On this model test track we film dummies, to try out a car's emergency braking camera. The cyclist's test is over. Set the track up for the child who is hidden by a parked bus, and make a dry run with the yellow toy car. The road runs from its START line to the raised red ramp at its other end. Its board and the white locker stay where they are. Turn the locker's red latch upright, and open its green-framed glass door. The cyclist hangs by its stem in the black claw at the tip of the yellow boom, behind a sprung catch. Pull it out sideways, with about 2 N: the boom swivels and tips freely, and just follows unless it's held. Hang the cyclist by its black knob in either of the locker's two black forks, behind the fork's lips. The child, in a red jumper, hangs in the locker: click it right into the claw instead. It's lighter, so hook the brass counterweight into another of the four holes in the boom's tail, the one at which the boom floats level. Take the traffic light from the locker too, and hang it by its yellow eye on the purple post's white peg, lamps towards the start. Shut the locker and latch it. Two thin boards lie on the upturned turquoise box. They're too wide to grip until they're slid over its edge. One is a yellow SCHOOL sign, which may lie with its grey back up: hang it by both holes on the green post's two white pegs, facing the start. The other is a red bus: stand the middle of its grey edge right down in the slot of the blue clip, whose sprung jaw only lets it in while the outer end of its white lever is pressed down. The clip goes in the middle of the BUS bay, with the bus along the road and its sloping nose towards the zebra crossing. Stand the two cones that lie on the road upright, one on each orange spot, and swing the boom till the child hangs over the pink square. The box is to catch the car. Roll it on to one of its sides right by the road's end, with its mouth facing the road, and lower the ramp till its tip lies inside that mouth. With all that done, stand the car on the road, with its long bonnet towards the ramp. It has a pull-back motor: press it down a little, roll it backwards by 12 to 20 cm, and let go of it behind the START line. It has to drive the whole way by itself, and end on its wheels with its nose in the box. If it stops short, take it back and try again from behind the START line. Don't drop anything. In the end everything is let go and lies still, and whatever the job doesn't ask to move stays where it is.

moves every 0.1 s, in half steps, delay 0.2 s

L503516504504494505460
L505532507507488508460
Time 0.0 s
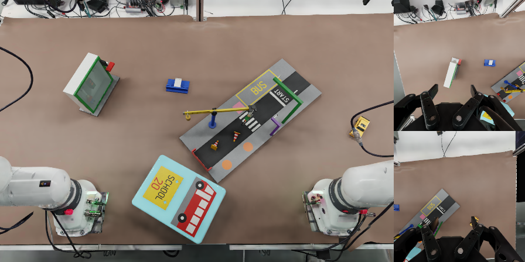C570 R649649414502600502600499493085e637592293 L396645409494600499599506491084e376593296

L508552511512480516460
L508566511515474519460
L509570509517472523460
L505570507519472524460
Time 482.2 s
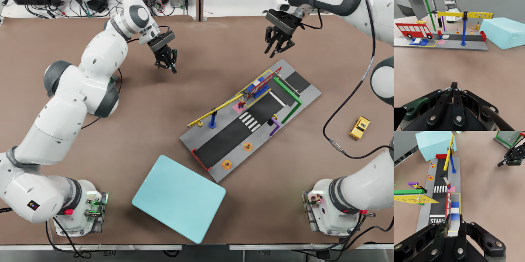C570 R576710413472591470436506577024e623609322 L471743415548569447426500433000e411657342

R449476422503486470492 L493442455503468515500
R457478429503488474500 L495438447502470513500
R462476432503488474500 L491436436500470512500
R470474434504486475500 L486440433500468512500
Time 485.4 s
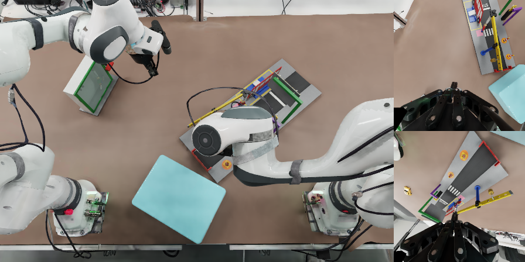C570 R529691332528579554404523517000e619590272 L458692377514599507545500411000e372591290

R484498430510468510500 L486506429491480509500
R486498438507472508500 L485504435492484507500
R493496462505482507500 L488504446494494503500
R494498469503484506500 L489504449495496502500
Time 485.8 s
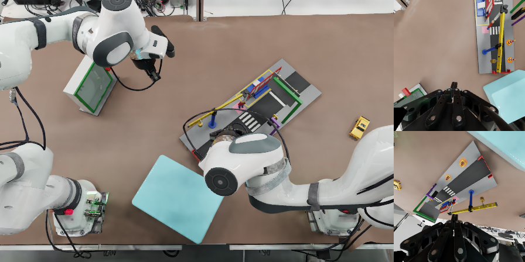C570 R526691320516576563402519502000e624589266 L458693371507600504558500418000e373591289

R492500473503486506500 L488502450495498502500
R490502472502486505500 L489502449495498502500
R493502471502488505500 L490502451495498502500
R492500473502488505500 L492502452
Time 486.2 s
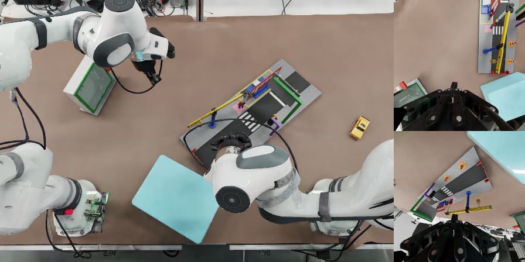C570 R526692316511575565402518496000e627589263 L457693369504600503563499422000e372591289

R493498476502490505500 L491502454496500503500
R492498477502490505500 L491502454
R494498478501490507500 L490502456496500503500
R493498483499490506500 L491500459
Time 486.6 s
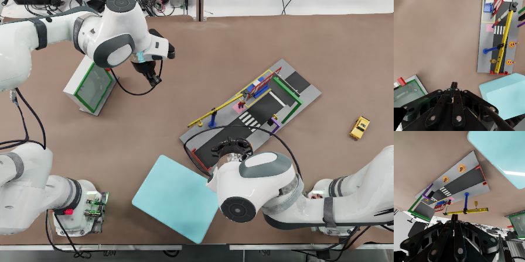C570 R525692312507574567402517492000e629589262 L456693368503600501566499425000e372591289

R495496488500494504500 L492500461
R496494491500496504500 L492500464498506499500
R495494493 L494500465498508499500
R494494494 L494500465498508499500
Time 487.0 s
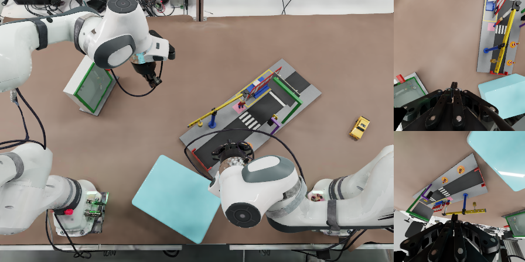C570 R525693311505574567402516490000e630589261 L456693367502600501567499426000e372591289

R494496494 L497500469497506496500
R494496494 L497498476497504496500
R496496495 L497498485
R499496497 L498496495
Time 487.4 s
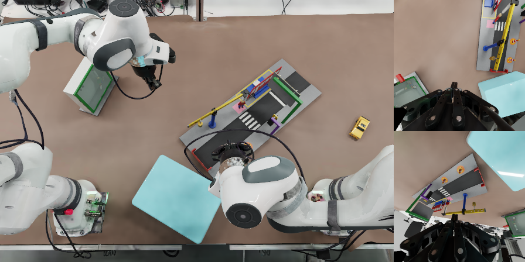C570 R525692310504574567402515489000e630589261 L456693363501600500565499424000e370591289

hold
hold
L502502505
L503504504
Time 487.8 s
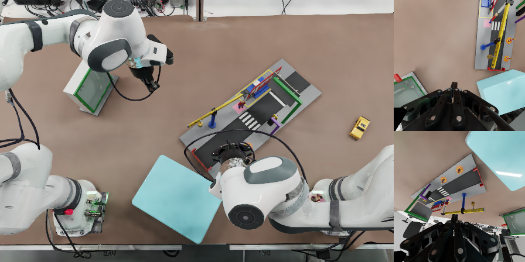C570 R524692310503574567402514488000e631589260 L455693362503600499565497424000e367591289

L503504504
L503504504
L502504505
L502504505
L502504505
R497510471502490501500 L497504489497486505500
R494520444503478504500 L492504473492474511500
R496532423503470506500 L489504462489470512500
R503536415507468508500 L490502460488470514500
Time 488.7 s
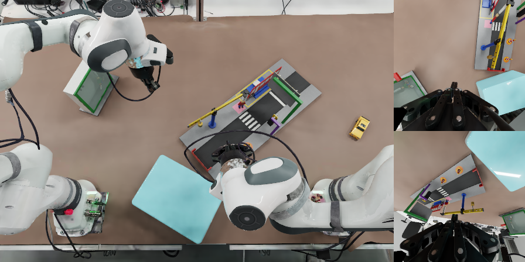C570 R523693307500575566402513484000e632589259 L455693360502600498569498428000e367591289

R508524439507476508500 L493500471491476509500
R513526443507478508500 L496498475489478508500
R510528444507476508500 L496498475488478505500
R507532440507474508500 L496498473486478504500
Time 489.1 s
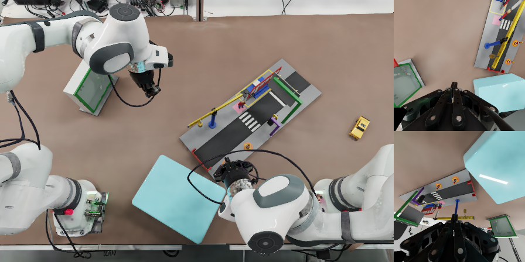C570 R524700295488574566405511470000e635590257 L453694355496600494578500437000e367591288

R511540433504474509500 L498498467484474505500
R515544431504472509500 L498498462484472505500
R512530449503480506500 L501498469486478504500
R514530449503480506500 L500500466485476503500
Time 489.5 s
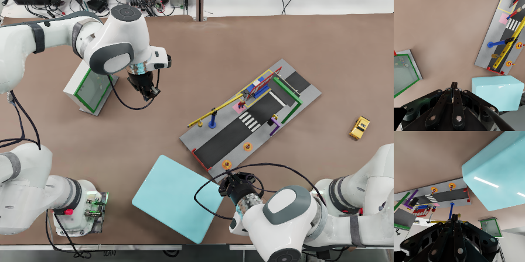C570 R525707284476573564410508457000e637590255 L451694352493599489585500447000e367591288

R514532446502478508500 L500504459482470504500
R510524457502482508500 L500504466483476502500
R516532454501482507500 L500510466483476502500
R517536448501478507500 L501516464484476500500
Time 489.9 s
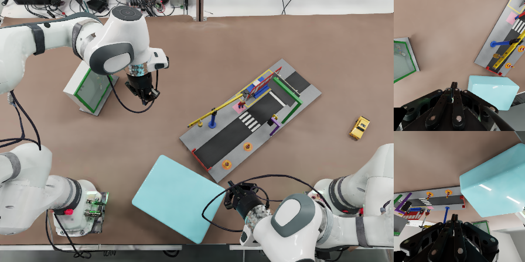C570 R527713276468573560415506448000e638590254 L450694348492598484591501458000e367591288

R519542440501476507500 L500520462482474499500
R521552436499476506500 L499528456480472498500
R521560436497476505500 L498534453479468497500
R512546452497484505500 L499528463483476498500
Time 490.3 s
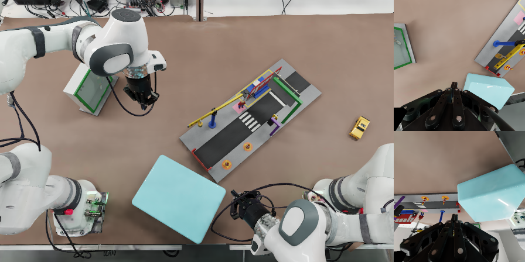C570 R530720268459572556421504439000e638590253 L449697343492597477595500469000e367591288

R510560457495486502500 L502534467482476495500
R505572457496488500500 L505540466483474493500
R501568464494490499500 L507536474486476492500
R499582468493494496500 L506542472486474492500
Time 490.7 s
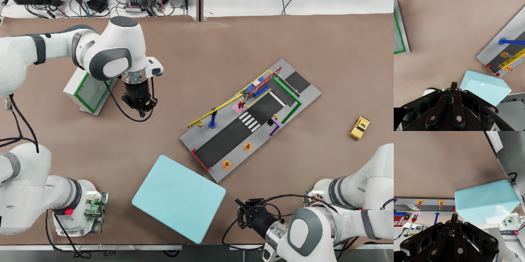C570 R534726262451569553428501431000e635590253 L447701338494595469598499480000e367591288

R492590473493498496500 L507548467484470491500
R485578474492500498500 L508540473484474491500
R481580472490502497500 L505544471484474491500
R477580471490502497500 L504546472484472491500
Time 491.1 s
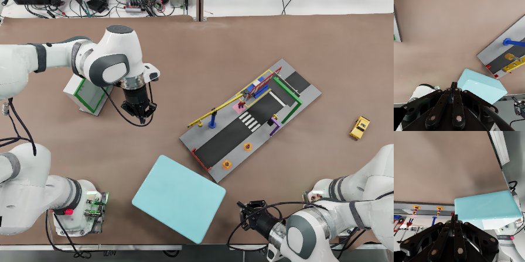C570 R537736261449569551431502428000e622591259 L446708333499593463600497492000e366591288

R475558475490502497500 L504552468483468493500
R477542479490504497500 L503556465481466492500
R477522483491504500500 L501558464481464492500
R474508488494502503500 L500558466483464493500
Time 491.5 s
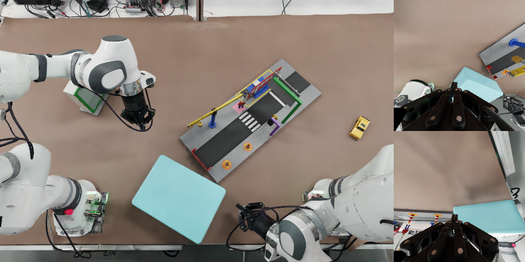C570 R537745259451572550431503428000e608593267 L445715328506590457600495505000e366591289

R475500491495502504500 L499556468483466493500
R479500493 L500554470483466493500
R483502493 L500554470483466493500
R489504494 L501556473486468492500
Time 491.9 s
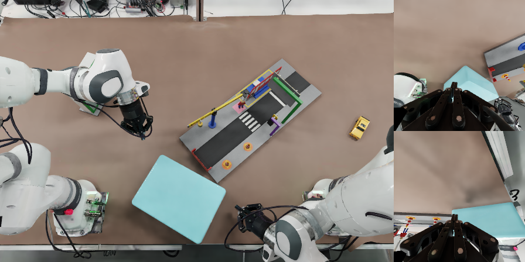C570 R535746258451572549430501428000e605595270 L444723322515586450598496522000e368591289

R497506494 L502560471486470492500
R501506494 L500562470488470493500
R502502496 L497566471488468493500
L496566473489468494500
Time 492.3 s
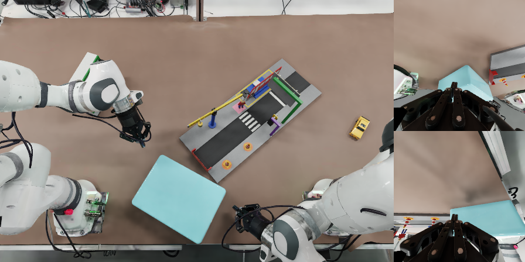C570 R534746258451572548430500429000e603595271 L443730316525580446593497538000e373591289

L497552485493476496500
R499496502 L496548491495480497500
R499496502 L500542496497482496500
R499496502 L500536496496482495500
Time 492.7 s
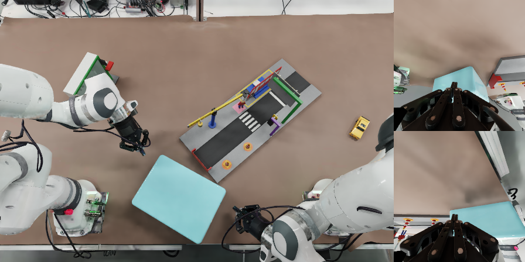C570 R534747257451573548430500429000e602596272 L442738310533576444586499550000e381591289

L499532493496486495500
L502522496498490495500
L504520500498492495500
L507516499499490493500
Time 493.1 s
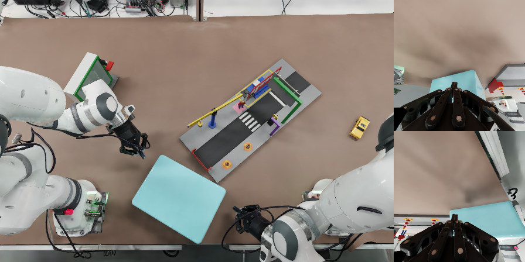C570 R534747257451573548430500429000e602596272 L441742308537574444583501556000e389593288

L507518499498490492500
L504520497499490493500
L503520499499490493500
L503516504501492494500
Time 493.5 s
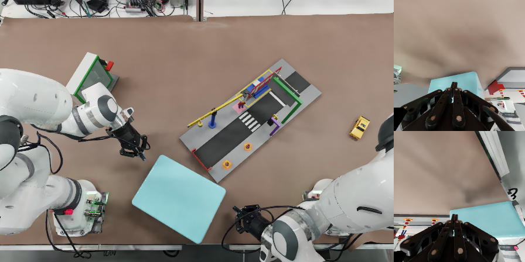C570 R534747257451573548430500429000e602596272 L441744307539573444580502559000e394594288

L503508506501494494500
L506504510502494492500
L508500511502494492500
L509500512502496492500
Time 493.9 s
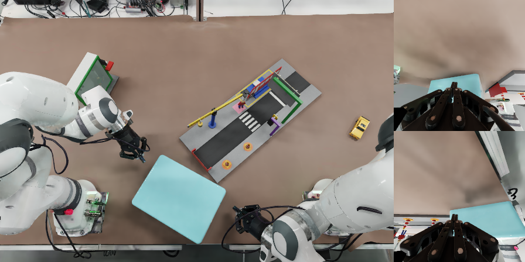C570 R534747257451573548430500429000e602596272 L440746306539573444579504561000e397594287

L508500511502496492500
L506500510502496492500
L502502508
L500502504
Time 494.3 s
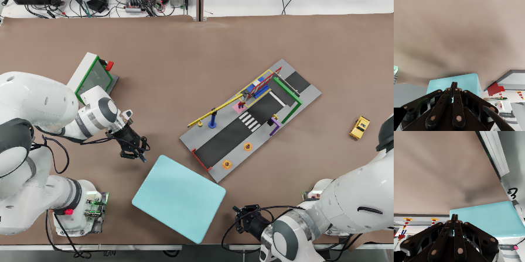C570 R534746258451572548430500429000e603595271 L441746307543572445578501562000e397595287

hold
hold
R504502500
R504502500
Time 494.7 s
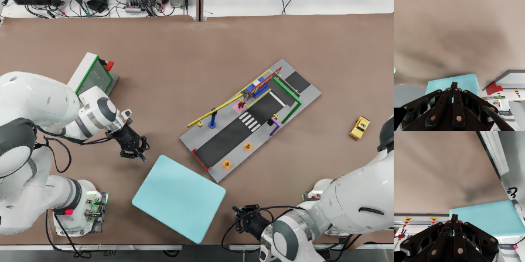C570 R534746258450572548430500429000e603595271 L441746307544572446578500563000e398595288

R504502500
R492520507 L513518493
R483536514 L521534486
R483540514 L517536486
R481548515497502496500 L515540485501502507500
R475552509496502495500 L519532490502502505500
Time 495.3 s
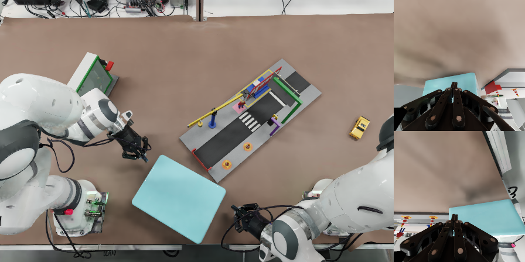C570 R532746260448570549431500427000e602596272 L444748305546571446577498564000e402596287

R476544503495502497500 L520520497
R474540502495504497500 L523512496
R474534502495504497500 L523504495
R478528499495504497500 L520502497
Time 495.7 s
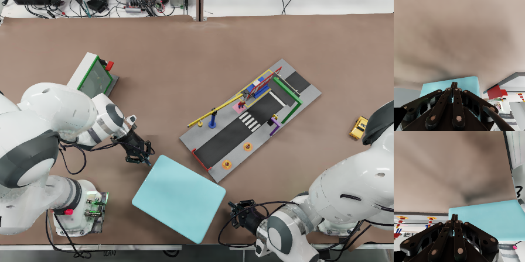C570 R529749262448570549432500427000e598598275 L446752303544572446577500563000e408599286

R481526501496504495500 L519500494
R483526502 L516500495
R485526503 L516500495
R485528503498502495500 L515502494
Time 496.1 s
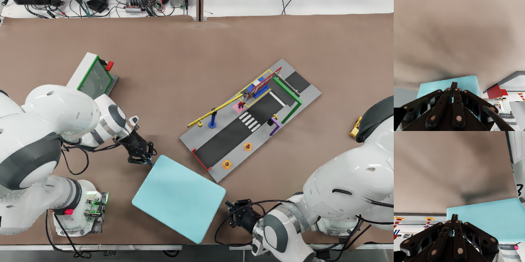C570 R527749263448570549431499428000e596599277 L448752303545571446577499563000e409599285

R487530502497500494500 L515502494
R487530502497500494500 L515502494
R487530502497500494500 L515502494
R487530502497502494500 L514502496
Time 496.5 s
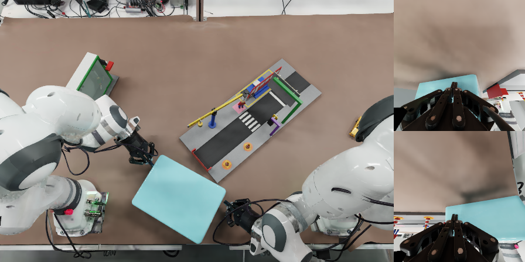C570 R525749263448570549431499428000e596599277 L450752302545571446577499563000e410599285

R487530502497502494500 L514502496
R486532504497502494500 L514502496
R489532503498500492500 L511502497
R492532502498500492500 L511502497
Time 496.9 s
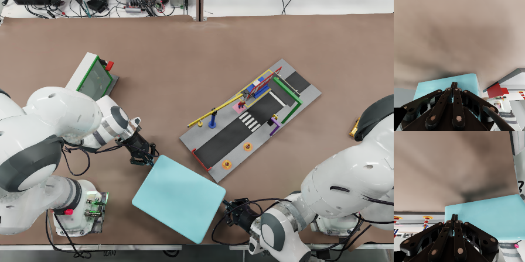C570 R524748264448570549431499428000e596599277 L451752301545571446578498563000e410599285

R493530501497500494500 L511502497
R493530501497502494500 L511502497
R492530502497502494500 L511502497
R492528502497502494500 L511502497
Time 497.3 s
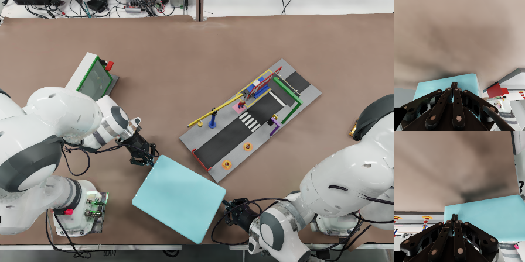C570 R524749264448570549431499427000e595600278 L451752301545571446578499563000e410599285

R492526502497502494500 L509500496
R491522504 L509498496
R491516504 L509498496
R490512506 L509496496
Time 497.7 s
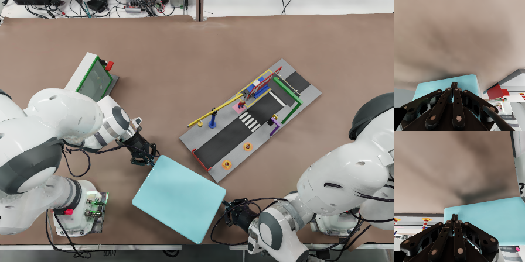C570 R524751263449572548431499428000e593601279 L451753301544572447578499563000e410599284

R491506509 L509496496
R491500509 L507496495
R490496510 L507496495
R490492510 L506496497
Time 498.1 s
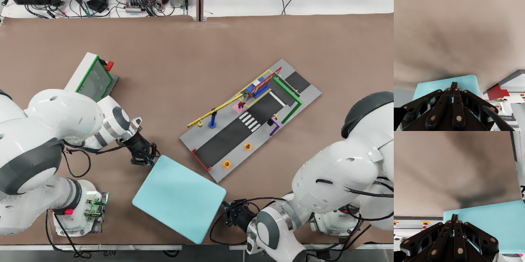C570 R524753263451573547431500428000e591602281 L451753301544573447577500563000e410599284

R490492510 L506496497
R490492510 L506496497
R490492510 L506496497
R490492510 L506496497
R490492510 L506496497
R486472513 L513476498
R483454514503502504500 L517458498498504499500
R482446513502504501500 L518450501
R483436511502506501500 L518440501501506498500
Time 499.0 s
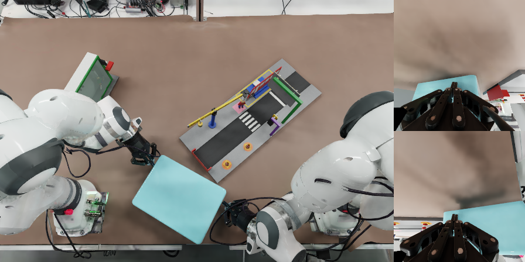C570 R524754263451574547431500428000e591602281 L451753301543573447577501563000e410599283

R480422507499508502500 L518428501502506496500
R480410503499508502500 L518416496502508496500
R479402500501508503500 L518408496503508495500
R480398498501508503500 L517404493502506492500
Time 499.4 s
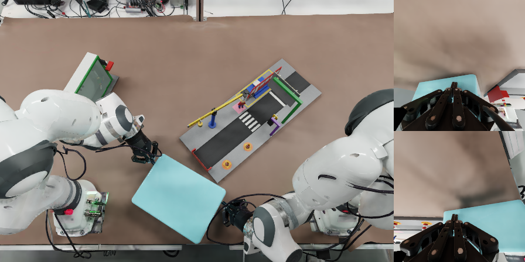C570 R523751262457578545428501430000e595600280 L452750304535578448580503560000e404597283

R482400499502508505500 L515406490503506490500
R482402499500508504500 L511408483501508489500
R486404501501510503500 L508412481503508490500
R486406501501510503500 L507414483502508492500
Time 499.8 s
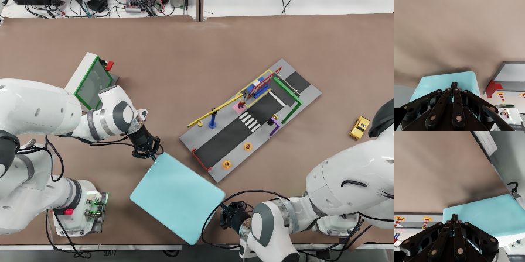C570 R521743259462582543425501433000e602596275 L453742306530582451582504557000e390592285

R483408502501510503500 L506416485503510490500
R483408502500510504500 L507416488505510491500
R480410503500512504500 L507418492507510492500
R480410503502512505500 L506418494507512492500
